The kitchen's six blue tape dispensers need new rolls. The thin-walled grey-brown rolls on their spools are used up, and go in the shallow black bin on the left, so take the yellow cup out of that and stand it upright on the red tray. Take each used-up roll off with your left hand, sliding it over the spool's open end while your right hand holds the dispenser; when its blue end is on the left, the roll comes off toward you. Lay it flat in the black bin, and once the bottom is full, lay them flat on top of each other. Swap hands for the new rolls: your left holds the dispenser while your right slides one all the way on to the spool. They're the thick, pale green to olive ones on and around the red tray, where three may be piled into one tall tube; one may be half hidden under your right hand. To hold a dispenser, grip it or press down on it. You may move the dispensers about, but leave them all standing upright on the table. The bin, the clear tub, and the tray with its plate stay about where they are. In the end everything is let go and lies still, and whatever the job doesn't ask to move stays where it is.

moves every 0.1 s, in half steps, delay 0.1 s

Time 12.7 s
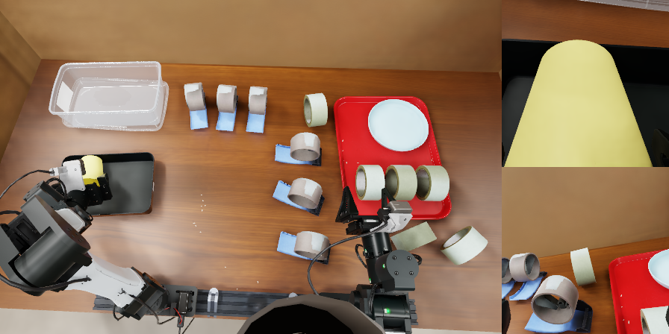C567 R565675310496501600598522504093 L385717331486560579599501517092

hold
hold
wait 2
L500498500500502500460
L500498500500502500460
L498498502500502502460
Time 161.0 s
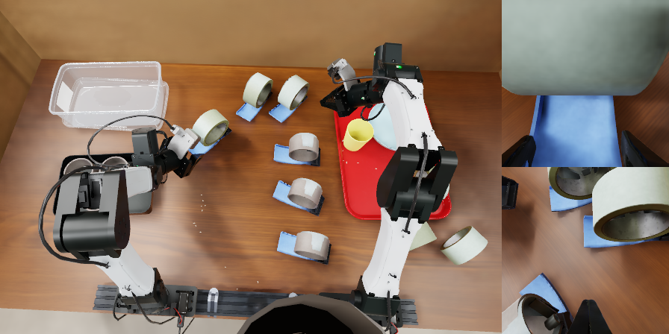C567 R550689376434569529564533570000 L459716354548562562576505435054

R478504483491496521500 L491496606495426493490
R480502486494496513500 L498492629502430496490
R482508488493498507500 L512488635503442496490
R486510488495498505500 L522488632506454497490
R486510488495498505500 L529490623506466497490
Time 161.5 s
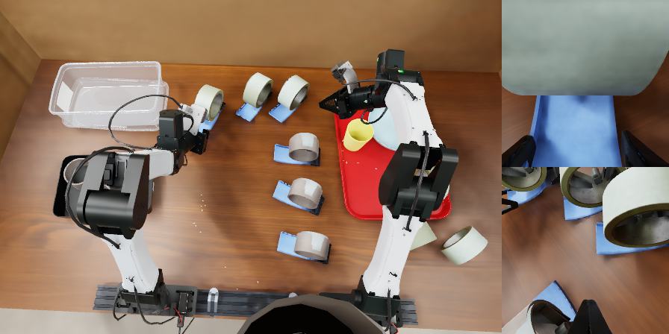C567 R548690376427562527560541569000 L462718374525565572594501466054

R491510489494498503500 L532492615508474499490
R493506493 L526496594508478499490
R495504495 L519498574508482499490
R495504495 L508508545508486499490
R496502497 L499516526508488501490
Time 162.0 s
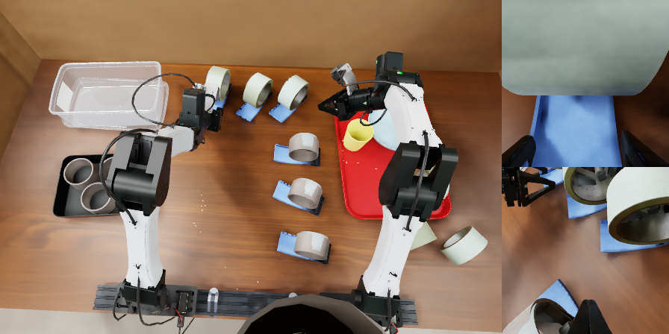C567 R548691375425562526559543568000 L469721391518566573597501476054

R496500498 L496512517508492501490
L498506514508492501490
L497504510506494501490
L497504508504494502490
L497502506504494502490
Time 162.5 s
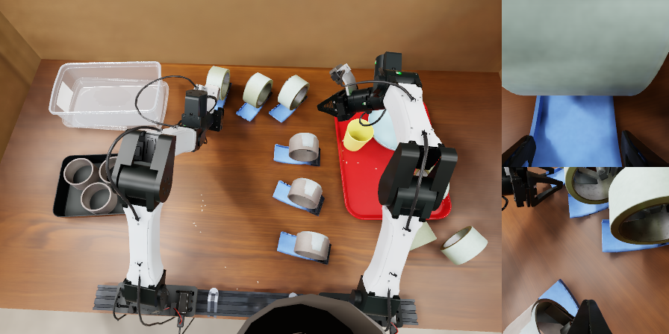C567 R547691374425562525559543569000 L469724393517564575597501478054

L497502506504494502490
L497502506504494502490
L497502506504494502490
L498502504502494502525
L498500502500496500525
L498500502500498500520
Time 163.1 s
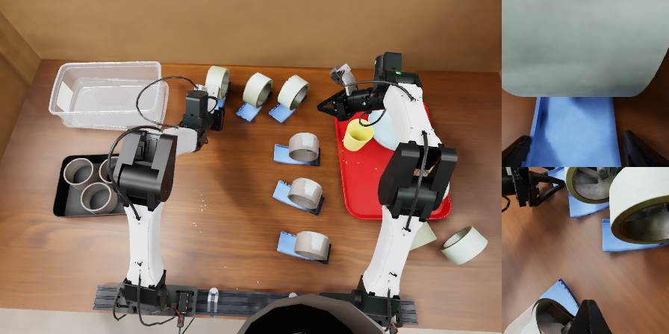C567 R547691374425562525559543568000 L469724393515563576598502480068

hold
hold
hold
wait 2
L495480478
L491458457
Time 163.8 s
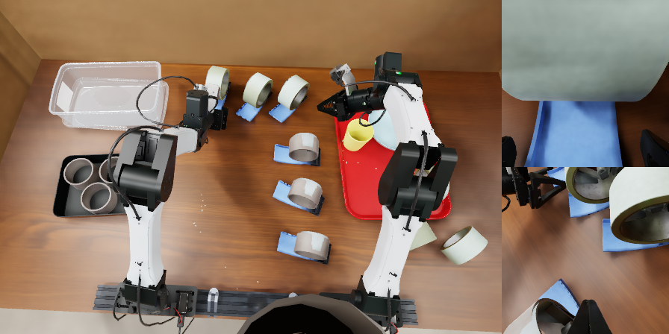C567 R547691374425562525559543568000 L469723394514563577598502480078

L489440441
L489412445502502498500
L493402459498504486500
L496414464489506477500
L523422471471508459500
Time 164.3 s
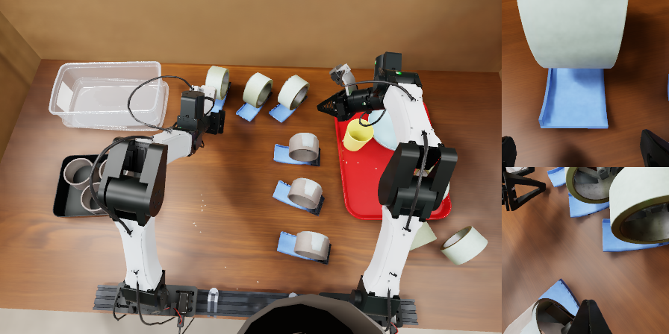C567 R547691374425562525559543568000 L468715384515567573598500480078

L542418483457508447500
L589398489464500450500
L625394485473494461500
L647416452480490484515
L664428426488492499515
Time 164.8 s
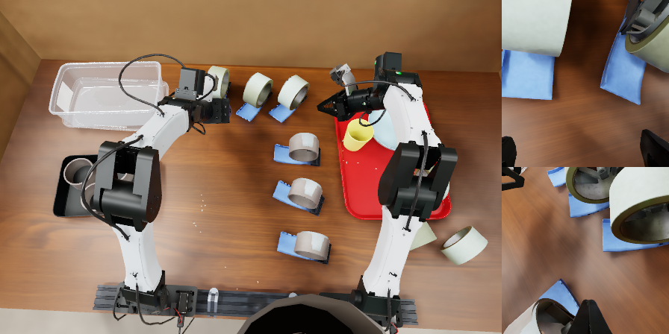C567 R547691374425562525559543568000 L479704378530581550595474485082

L647430418497490510507
L626418424506484515500
L611408434514482516500
L609408436518482516500
L609422434520484516500
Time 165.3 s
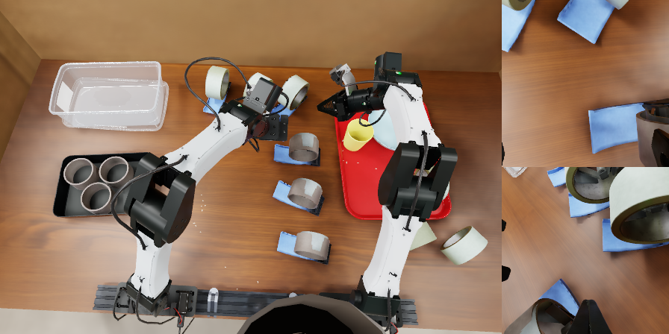C567 R547691374425562525559543568000 L514697359522588542597482485092

L607438435522486515500
L590476447521488520500
L573516455517488524500
L538544481513488523500
L516548500512490519500
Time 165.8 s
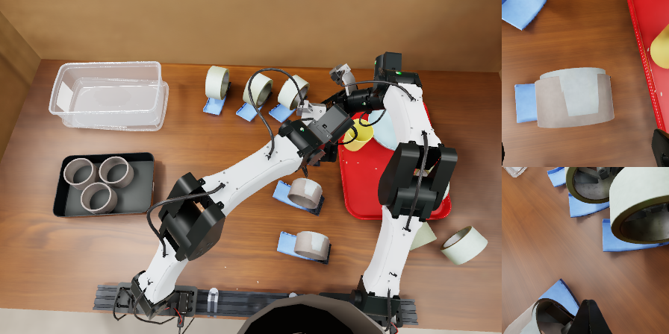C567 R547691374425562525559543568000 L538690344513585552599495484092

L492534517509490511500
L481520528506492503500
L481508523504494502500
L478510515502494504500
L479512509501496506500
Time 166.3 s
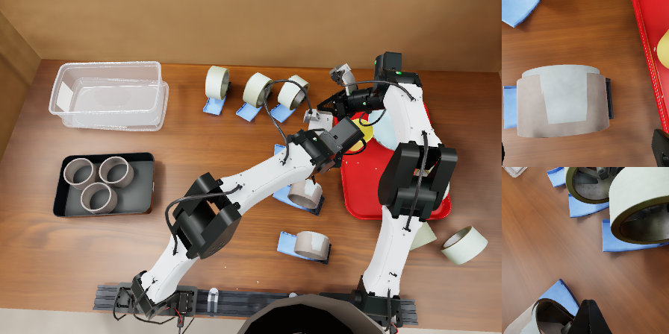C567 R547691374425562525559543568000 L541695345508583555599499487092

L482512504501498506500
L482512504501498506500
L482512504501498506500
L482510504
L488504503
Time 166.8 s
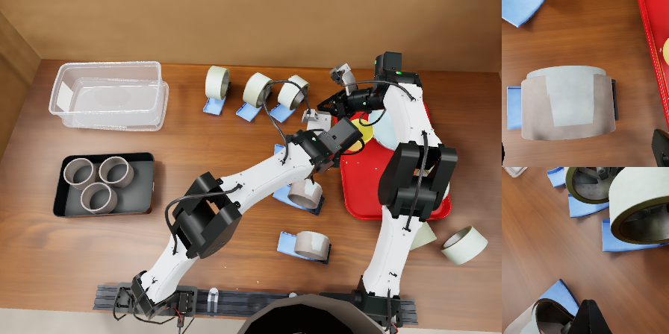C567 R547691374425562525559543568000 L539696345507583555599500488092

L492500503
hold
hold
L500496500
L502494500
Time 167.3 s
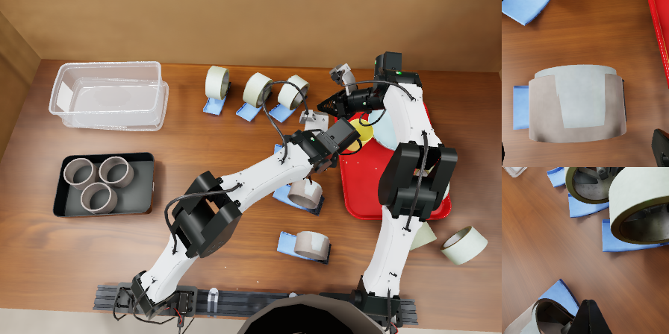C567 R547691374425562525559543568000 L538697346505583555599502488092

L500494500
L502494500
L502494500
L500494500
L500494500
L500494500
L502494500
L500496500
L500494500
L500496500
L500496500
L500496500
L498514504498498496500
L499534508497496494500
L497546508496496497500
L499554506
L505560505
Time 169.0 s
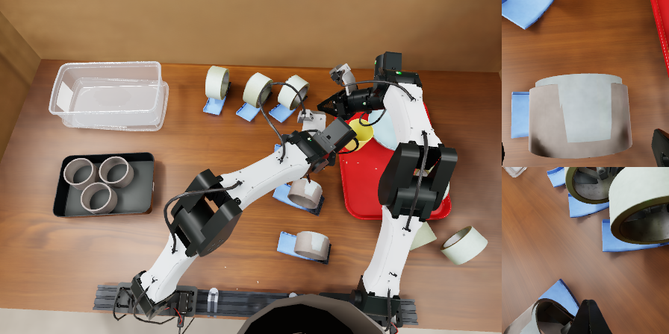C567 R547691374425562525559543568000 L538699348506582557599500490092

L504572503492500501500
L502586502491500505500
L500594500489502507500
L500586498489502507500
L498574496491502505500
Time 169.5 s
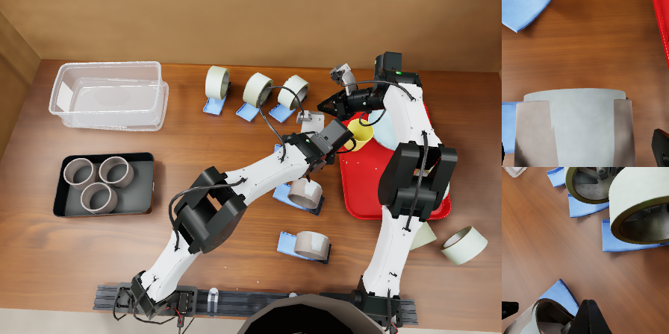C567 R547691374425562525559543568000 L538704351507581558600498491092

L500560496491502505500
L499554492491502505500
L499550492491502505500
L501548492491502505500
L501548492491502505500
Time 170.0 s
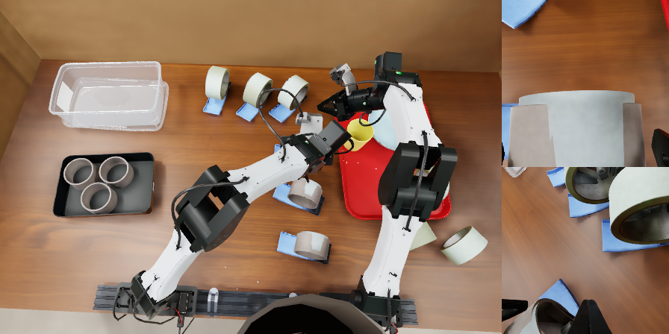C567 R547691374425562525559543568000 L538707351507581558600498491092

L501548492491502505500
L501540492492502503500
L502520496
L502504498
hold
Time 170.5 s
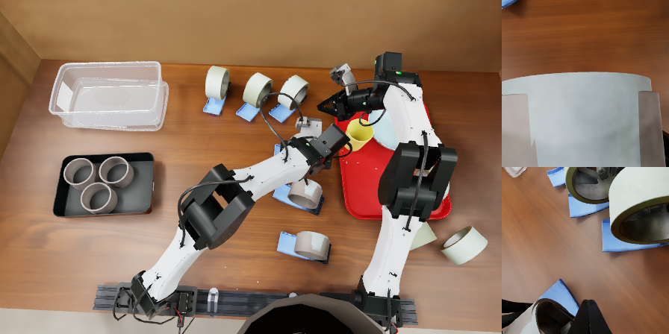C567 R547691374425562525559543568000 L538712350506583555600500490092

hold
hold
L498502500500500500460
L498502500500500500460
L498502500500500502460
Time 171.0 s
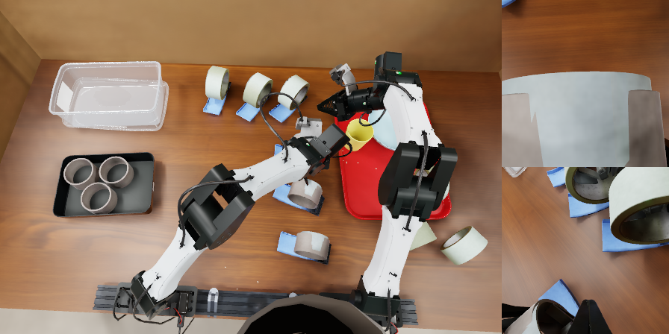C567 R547691374425562525559543568000 L538712350506583555599499490081

L498500500500500502460
L498502500500500502460
L498502500500500502460
R495494509512488482500 L496476500
R488486518524474463500 L494450501
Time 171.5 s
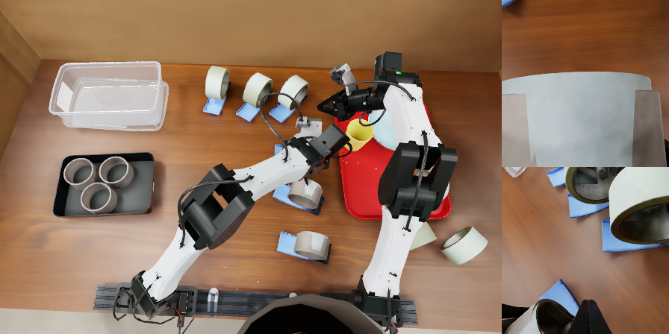C567 R547691374426562525559543568000 L538712350506583555599499490080

R483486522540454449500 L483438508
R482492520551440441500 L476430521505498495490
R486518502551426456500 L448434537507498493490
R488540483545418470500 L421440548509498493490
R490570467537418504500 L408444552509498493490
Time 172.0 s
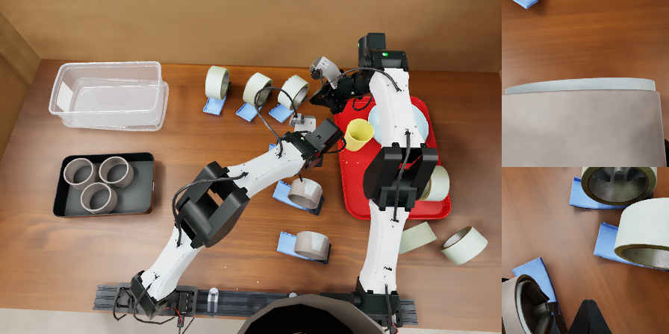C567 R541688376437575518541513590000 L531711352502585552600503491080

R489588457530420531500 L405448550507500495490
R480588452522436550500 L419452544507502495490
R479584458519454560500 L428454539509504495490
R472556471516474550500 L453464528509506495490
R462534484517486538500 L470472520507506495490
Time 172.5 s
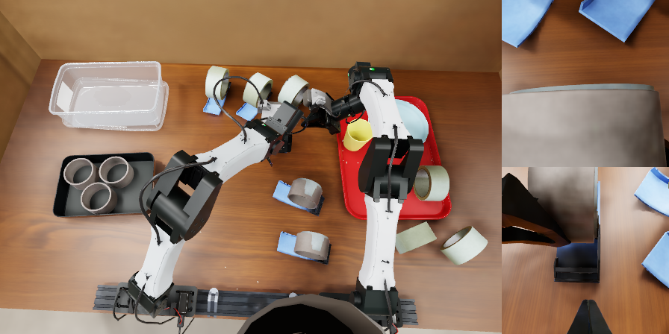C567 R537706368422562496499505600000 L511711362500585553600503495080

R465512492511494523500 L495484509507506495490
R469502490501498512500 L508492503507504493490
R475490493501500508500 L510494499505504495490
R485486492499500506500 L507498495
R495482493499502506500 L505498493
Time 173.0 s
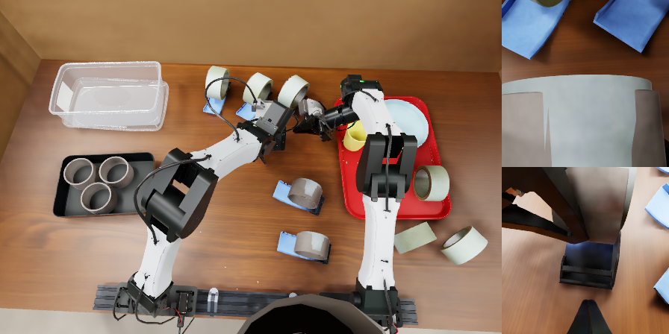C567 R532712368416555496494499600000 L509712364502583556600502493080

R498480496501502506500 L505498491
R498480496501502506500 L505498491
R499480494499502506500 L503498492
R500478498 L503498492
R500478500 L505498491
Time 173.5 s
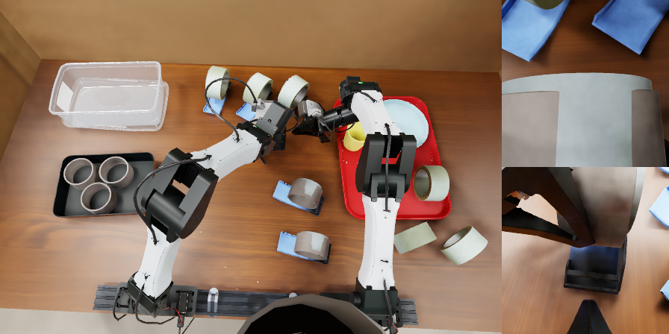C567 R532712367416553495494500600000 L509712364503582557600501493080

R502482502 L503498492
R502486502 L503498492
R502494502 L503498492
L503498492
L503498492
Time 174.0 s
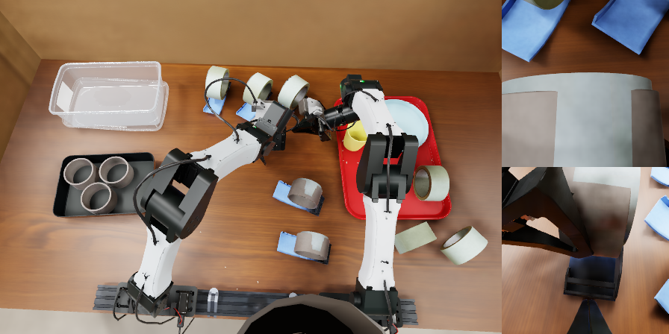C567 R531709367415552496495499600000 L509712364503582557600501493080

L503498494
L502498496
hold
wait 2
L500498500500500500514
L500498500500500500514
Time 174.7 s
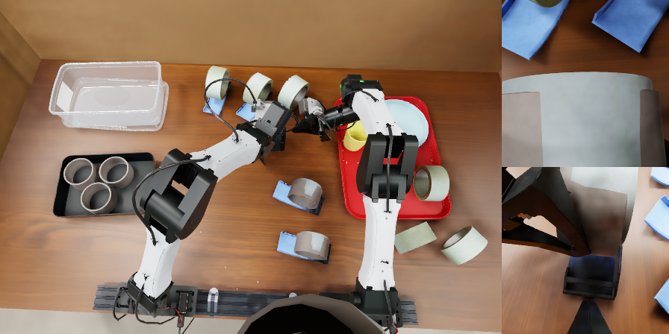C567 R531709367415552496495499600000 L509712364503582557600501493080

L500496500500500500512
L505486509
R500504500 L505484511
R500504498 L505484511
R500504498 L507484511520498496500
R500504498 L509482511534500494500
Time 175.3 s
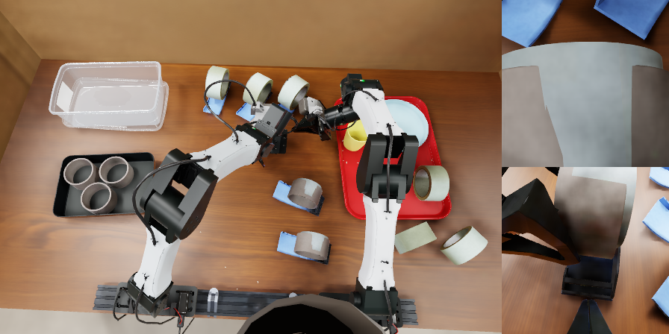C567 R531709367415552496495498600000 L509714363504583556600501492092

R500504498 L498490496534498500500
R502504498 L493494489533498506500
R472524499500504498500 L491490493533498506500
R443544499500506500500 L489488493533498506500
R432550486492508499500 L489488493531496506500
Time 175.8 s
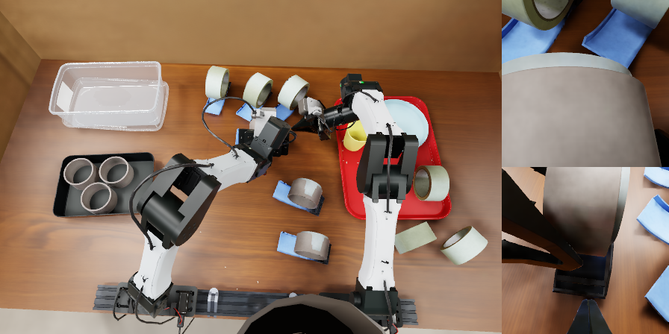C567 R530712369415552500496494600000 L510713365508566574600497492092

R429542478486506500500 L491488493531496506500
R458534483488506499500 L491490493531496506500
R487532490490504499500 L489496493529496507500
R499530492494504499500 L489504491519496510500
R501536494 L489516489511496511500
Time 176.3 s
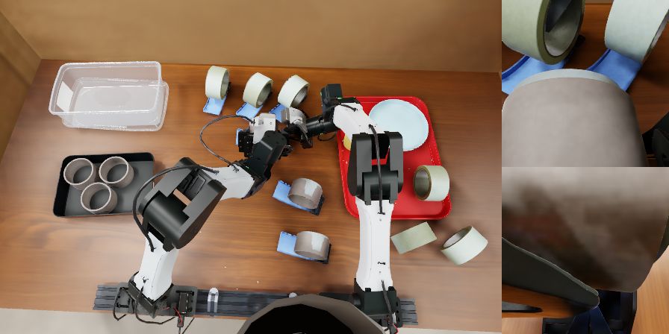C567 R520721368415552500499497600000 L511709366509546588600496492092

R503540490494500499500 L491524489503498512500
R503540488492500499500 L491528489499498510500
R503538490494500499500 L493532489497498508500
R503538488494500499500 L493530491497498506500
R503538488492500499500 L495530491497498506500
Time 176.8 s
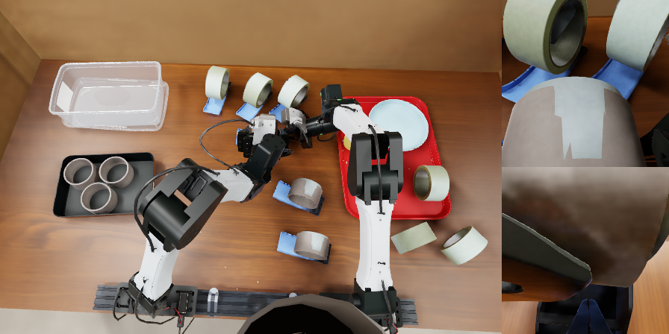C567 R520721368415552502499496600000 L510708366508542590600498492092

R500538486492500499500 L495528493497498506500
R500538486492500499500 L497518494
R502538486492500499500 L498506498
R502534486492500499500
R501522490
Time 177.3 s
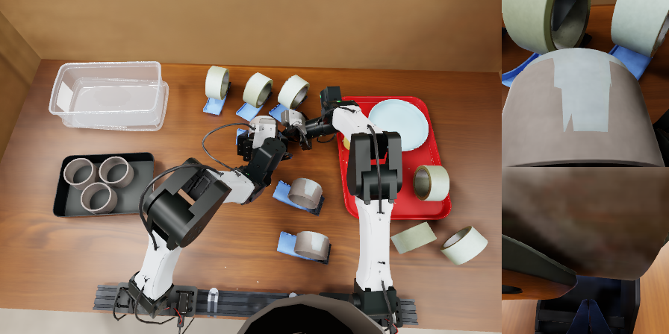C567 R520724368415552501499497600000 L509711364506543590600501493092

R501516494
R502516496
R503516496
R503514496
R503514496
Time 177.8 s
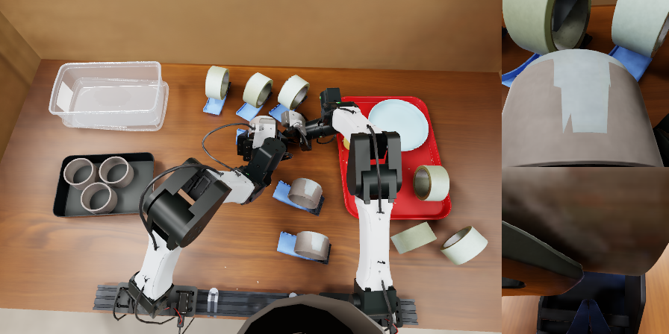C567 R520724367414551501499497600000 L509711364506543590600501493092

R502514496
R502514496
R503514496 L500500500500500500460
R503514496 L500500500500500500460
R503514496 L500500500500500500460
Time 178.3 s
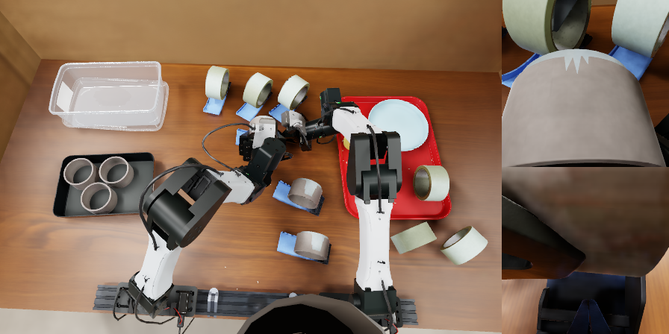C567 R520724367414551501499497600000 L509711364506543590600501493081

R503514496 L500500500500500500460
R504514498 L500500500500500500460
R503514496 L500500500500500500460
R504514498 L500492480
R503514496 L497486458
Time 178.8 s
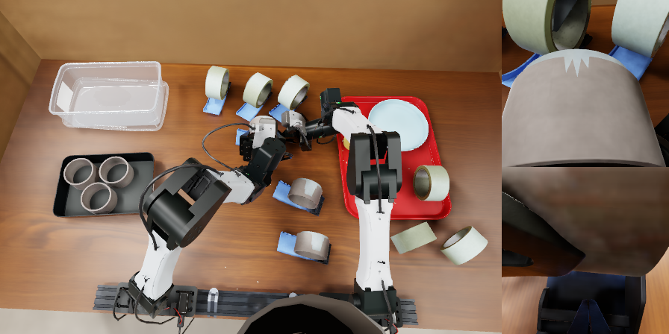C567 R520724367414551501499497600000 L509711364506543590600501493080

R504514498 L498486436
R506514497 L497486424
R504514498 L496474430498502496490
R504514498 L495462440497502494490
R506514497 L482442452493506491490
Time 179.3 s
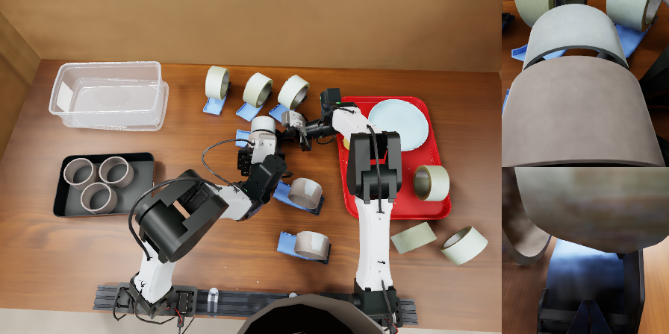C567 R520724367414550501499498600000 L508712351506545589600505491080

R506514497497500494500 L471416461490508485490
R500488504500500498500 L441412459475508477490
R497462510500500502500 L416420456460508471490
R501442512 L383442462445494464490
R506424517506500499500 L375454465437486459490
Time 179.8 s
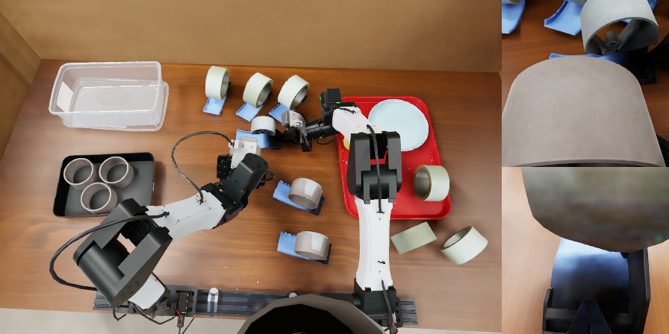C567 R520724366414551499499501600000 L492702340507564577599503489080

R521394520512502499500 L381462468434476456490
R533368522518500500500 L394448477440470451490
R540340531526502483500 L401438480444462450490
R540312548540502467500 L397440478446458454490
R542292545543508440500 L395444479447452458490
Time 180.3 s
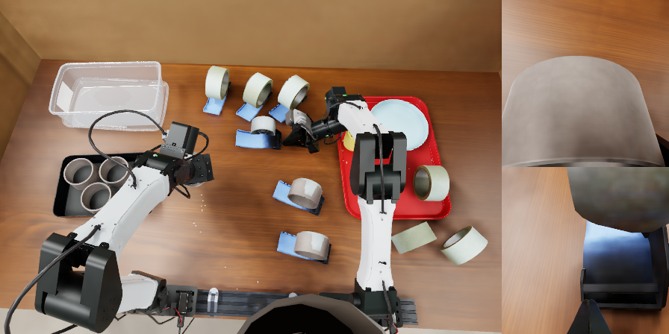C567 R526719362419559493501513599000 L459699328504594533597489520080

R550288534539514423500 L388458477445450464490
R577312507525530422500 L384464478446452468490
R603338487514544432500 L380464478448454472490
R637366465500560448540 L387476484455460475490
R656380457495570460540 L396488487459464477490
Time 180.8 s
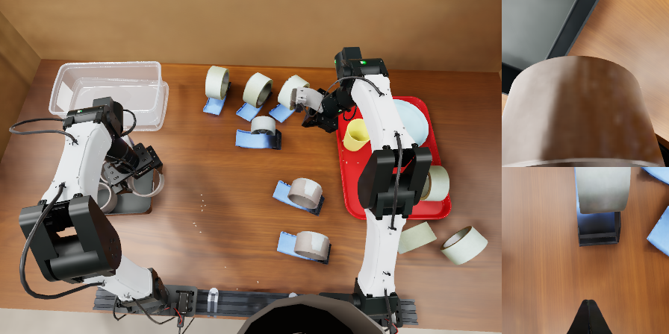C567 R539693362454589504516504599008 L432693320517598488579494561080

R665388450496576468540 L423510493468476482490
R660398440497576474533 L446528501476482485490
R651408435497576478523 L474542505489492489490
R647416434498576480508 L491546507497496494490
R649426432498578482500 L497534506
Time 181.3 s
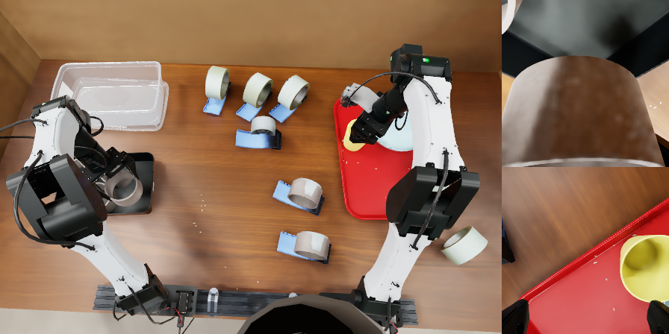C567 R573682350478597507561508579071 L418699318529591469570502572080

R649434432500578484500 L504524498
R647444432500578484500 L503512496
R647452432500578486500 L504504498
R639464433500576486500 L504500498
R635474435498574484500
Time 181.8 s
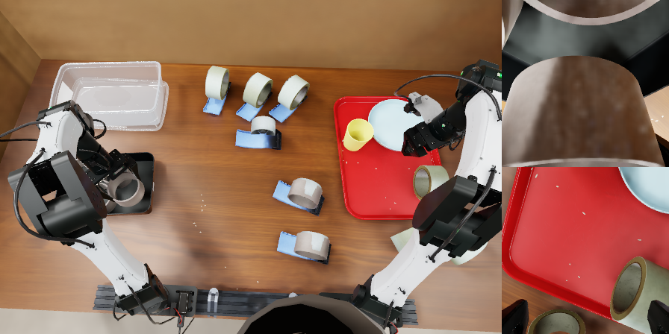C567 R606680336492600505593506537072 L418703318529591470570501572080

R613494448496562486500
R594514460494552487500
R558528481497534492500
R530534494501520494500
R506518501505508495500
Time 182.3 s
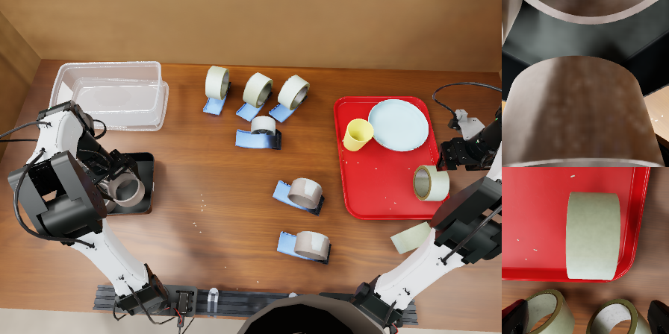C567 R626687326499600498600501502072 L418703318530591470570501572080

R498502504508502497500
R497484506510500497500
R499474508512500497500
R499468510512500497500
R499466510511500495500
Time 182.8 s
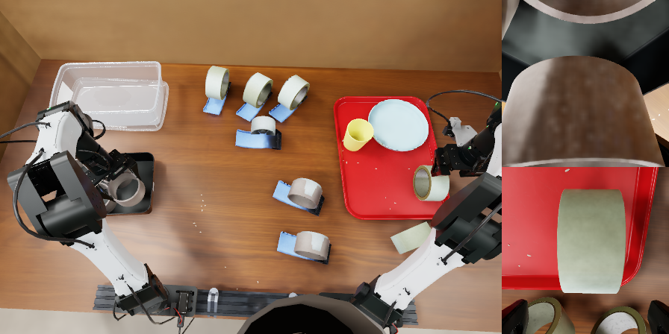C567 R626693325499600496600501500072 L418703319531590471569500572080

R499466512511500495500
R501466510511500495500
R501466510511502495500
R501466508511502495500
R501470508510500497500
R501478506508500497500
R501490506
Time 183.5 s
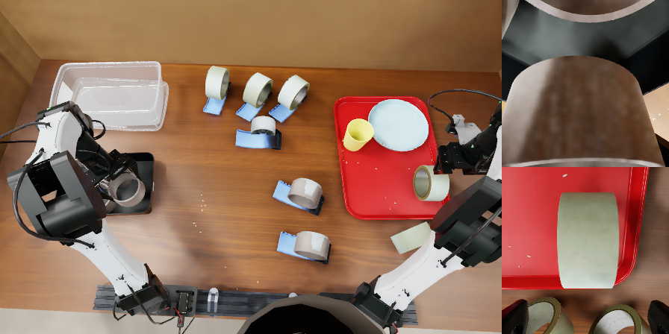C567 R626690326501600499600499500072 L418703318531590471569500572080

R501494506
R501494506
R501496506
R500496504
hold
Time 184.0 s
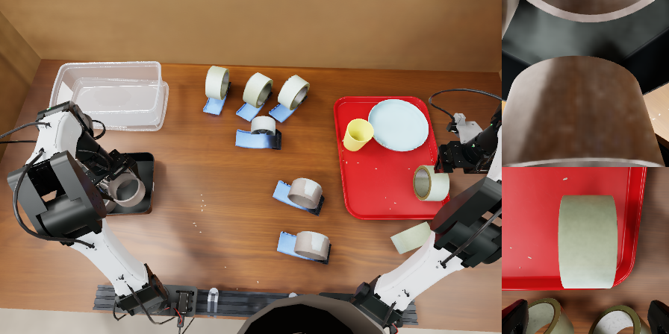C567 R626689326501600500600499500072 L418703318531590471569500573080

hold
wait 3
R500524504 L498518498
R499548506 L498536498
R494560497 L496546500
R484566484489498507500 L498544502
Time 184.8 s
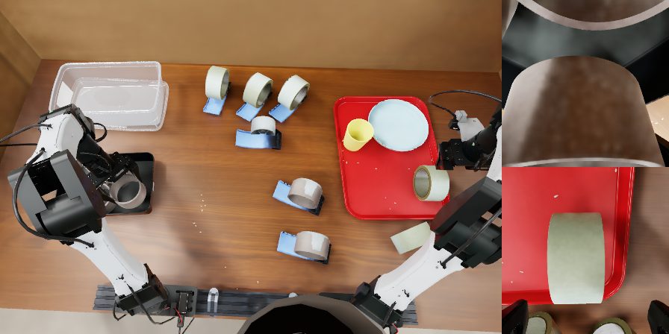C567 R628691329504600505600496499072 L418707318532590470569500573080

R484562484491498507500 L496540502
R486562484491498507500 L497538504
R484556482489498507500 L497530504
R484548484489498507500 L497522504
R486540484491498507500 L497512504
